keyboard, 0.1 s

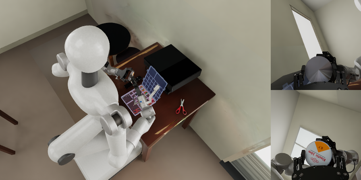R -22 1051 713, -40 -42 81, 12 86 50, 66. L -40 1048 727, 66 -50 -55, -46 31 -83, 66. Camera 1284, 0 86 51, 100 0 0

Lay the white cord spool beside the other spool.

R> x15 L> z5
